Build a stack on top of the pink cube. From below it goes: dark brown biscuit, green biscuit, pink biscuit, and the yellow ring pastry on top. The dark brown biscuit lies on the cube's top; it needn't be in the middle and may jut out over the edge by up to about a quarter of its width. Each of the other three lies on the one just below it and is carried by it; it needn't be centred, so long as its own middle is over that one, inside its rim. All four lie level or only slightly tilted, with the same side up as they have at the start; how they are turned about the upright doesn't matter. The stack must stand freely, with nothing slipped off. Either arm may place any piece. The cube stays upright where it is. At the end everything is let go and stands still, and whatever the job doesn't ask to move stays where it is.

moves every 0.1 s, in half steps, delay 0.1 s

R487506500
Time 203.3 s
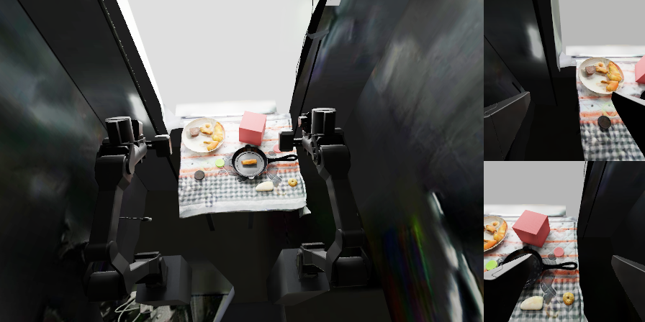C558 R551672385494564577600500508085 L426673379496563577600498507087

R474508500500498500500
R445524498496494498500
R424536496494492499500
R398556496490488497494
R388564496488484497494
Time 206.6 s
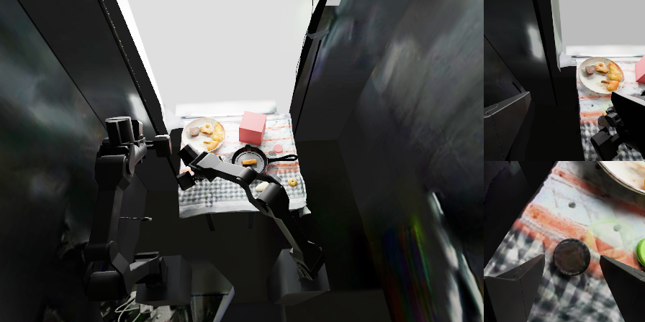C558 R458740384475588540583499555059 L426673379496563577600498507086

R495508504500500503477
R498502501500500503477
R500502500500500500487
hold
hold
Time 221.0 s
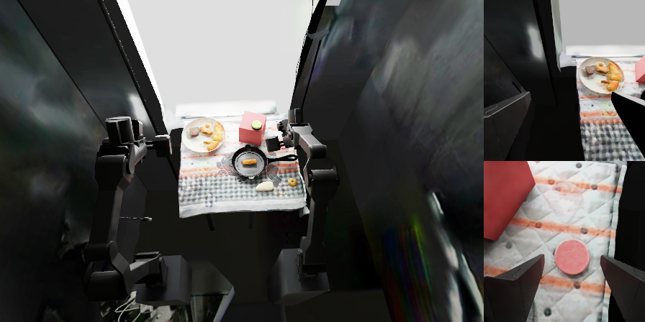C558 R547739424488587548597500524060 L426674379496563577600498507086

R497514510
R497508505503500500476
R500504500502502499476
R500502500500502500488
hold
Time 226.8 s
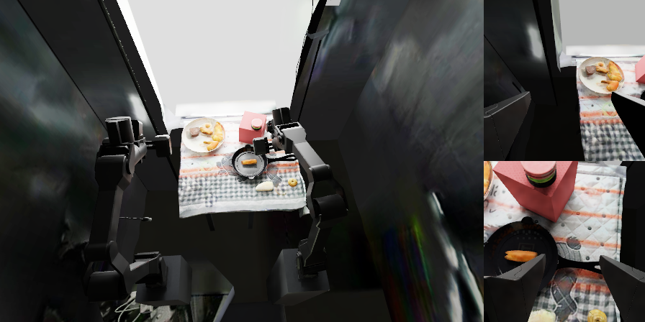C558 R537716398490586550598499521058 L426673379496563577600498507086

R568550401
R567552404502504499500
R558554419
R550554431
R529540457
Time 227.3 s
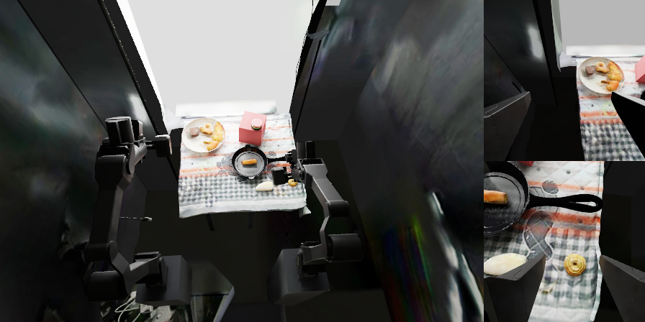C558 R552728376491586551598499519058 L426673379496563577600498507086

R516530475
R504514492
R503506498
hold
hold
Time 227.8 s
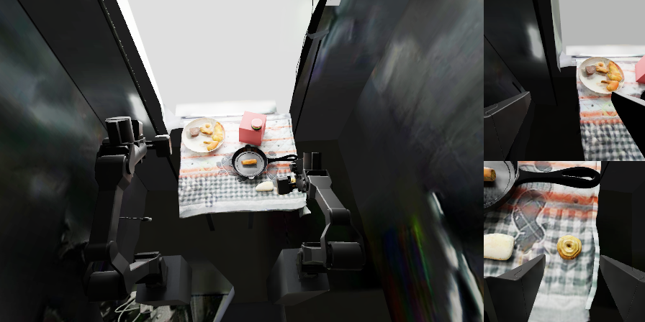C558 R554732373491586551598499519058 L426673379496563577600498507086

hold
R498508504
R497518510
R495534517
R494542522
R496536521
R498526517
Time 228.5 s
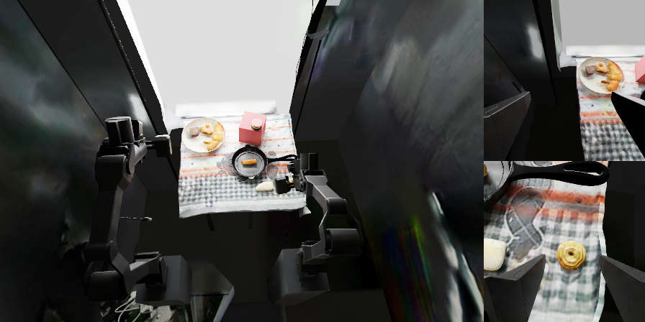C558 R553739377491586551598499520058 L426673379496563577600498507086

R497520510
R499514506
R500508503500502500473
R500504500500500500473
R500502500500500500484
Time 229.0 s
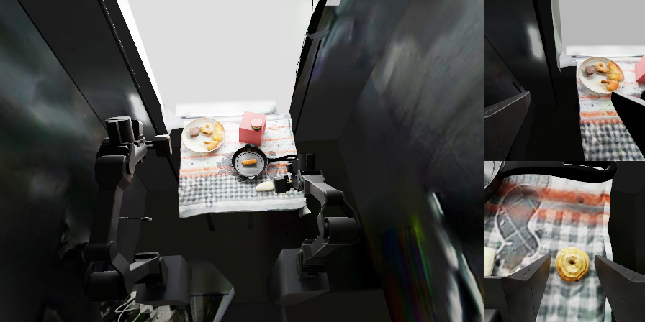C558 R553742379491585551598499519035 L426673379496563577600498507086

hold
hold
hold
R500492500498500501466
R497480502
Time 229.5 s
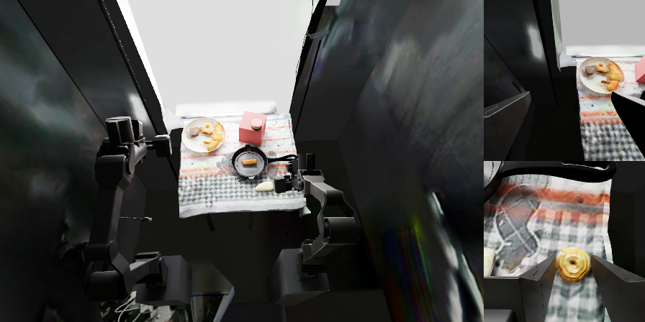C558 R553741379491586551598499519034 L426673379496563577600498507086

R485458517500500500467
R477442526501500502468
R459426545503500500468
R447418559
R437418572
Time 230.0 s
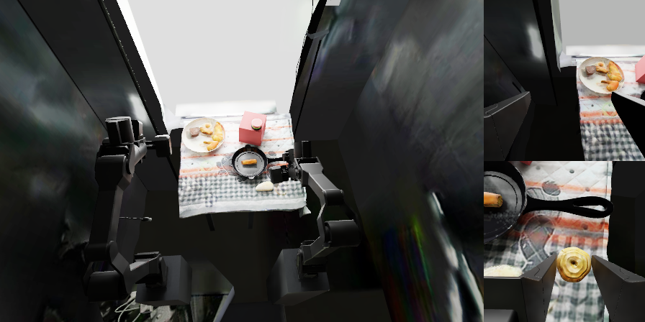C558 R545727387490585551598499520034 L426673379496563577600498507086

R438424574
R434430577
R432432579
R432438581500500503490
R433442583
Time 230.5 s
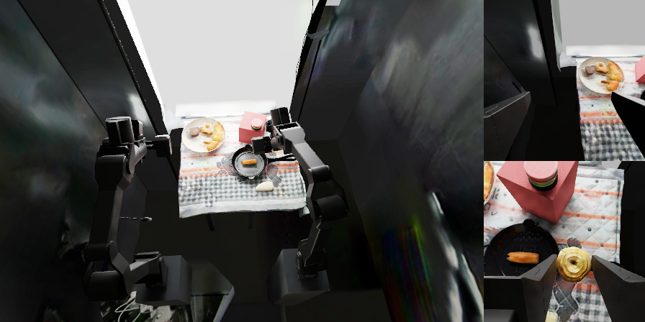C558 R529710407491586551598499520034 L426673379496563577600498507086

R442454576
R451464567
R469482547
R481490530
R493500513
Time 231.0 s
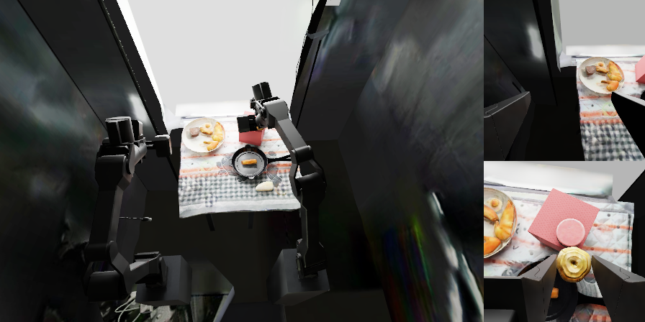C558 R518703422490586551598500520034 L426673379496563577600498507086

R495500504
hold
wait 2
R499500511
R496504524
R494510538
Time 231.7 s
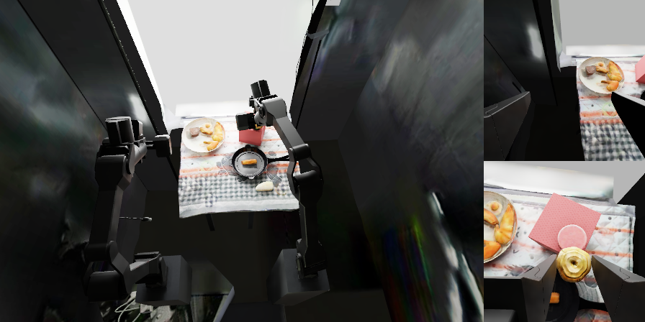C558 R517704424490586551598500520034 L426673379496563577600498507086

R494518548
R496522537
R497524522
R500520510
R499516506
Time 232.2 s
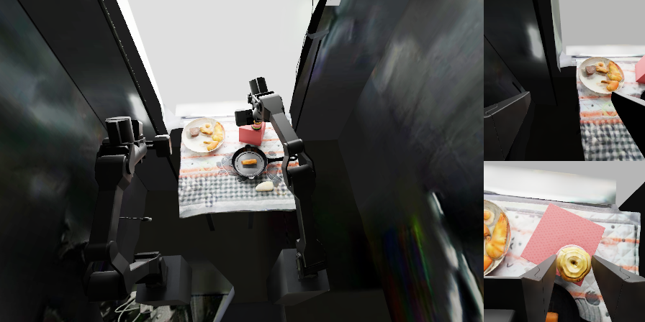C558 R516709432491586550598499519034 L426673379496563577600498507086

R498508501501500502522
R502504499502500499522
R502500499500500500522
hold
hold
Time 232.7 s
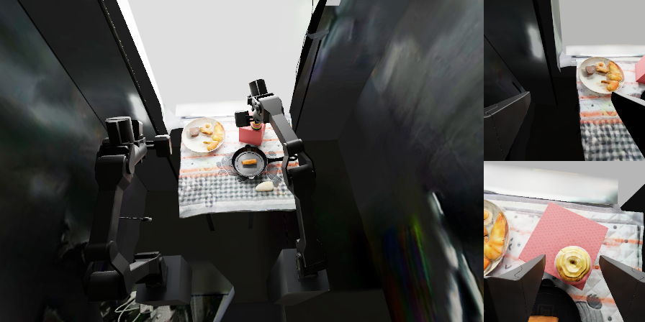C558 R516710432490585551598500519055 L426674379496563577600498507086

hold
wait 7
R501494492
R502488483
R506476459500500500519
R509464440500500500519
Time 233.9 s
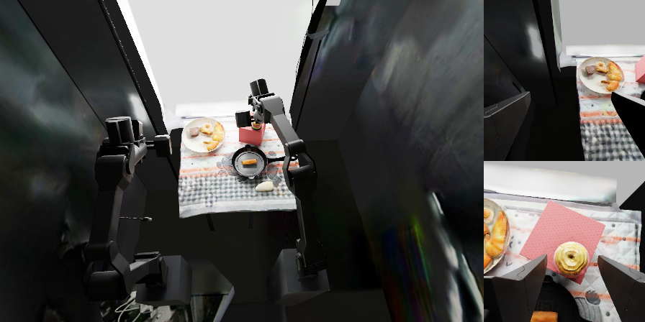C558 R517709430490586551598500519059 L426674379496563577600498507086

R512462427500500500517
R512466425
R508478443
R506486462
R505494483
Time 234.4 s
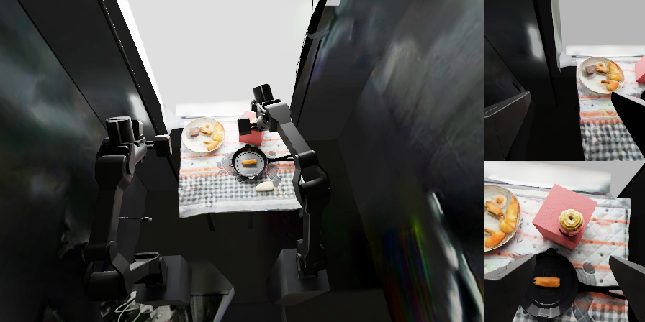C558 R519700414490585551598500519079 L426674379496563577600498507086

R501498494
hold
hold
hold
hold
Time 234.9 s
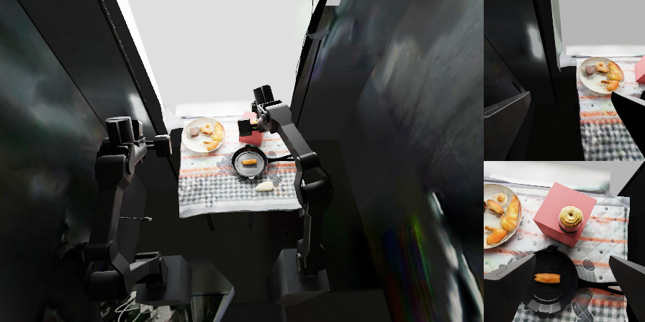C558 R519699413490585551598500519079 L426674379496563577600498507086

hold
hold
hold
hold
hold
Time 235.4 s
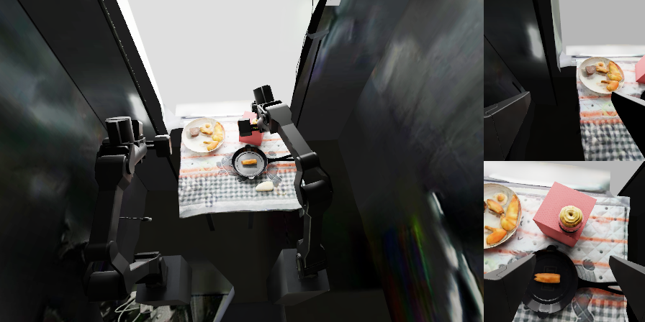C558 R519699413490585551598500519079 L426674379496563577600498507086

hold
hold
hold
hold
hold
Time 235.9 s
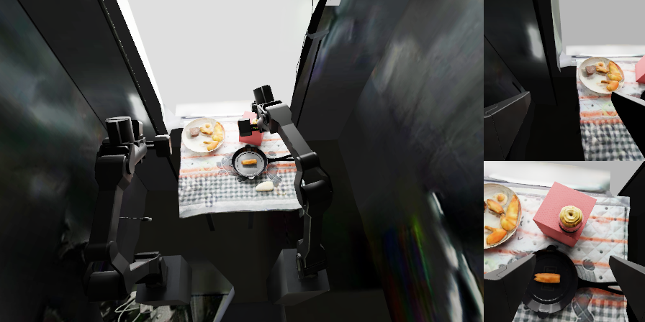C558 R519699413490585551598500519079 L426674379496563577600498507086

done
